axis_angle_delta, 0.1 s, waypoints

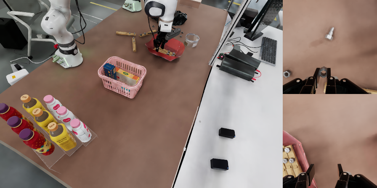R 598 -248 180, -1 0 -100, -37 -93 1, 50. L 461 179 78, 2 0 -100, -38 -93 -1, 19. Camera 847 -1137 852, -22 55 -80, 89 45 6

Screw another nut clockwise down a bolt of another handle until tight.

right position: 0.0 0.0 0.0; rotation: 0.73 0.49 0.48 0.3; gripper: 5.0
left position: -4.2 -2.2 1.8; rotation: -0.02 0.07 1.00 19.8; gripper: 0.0
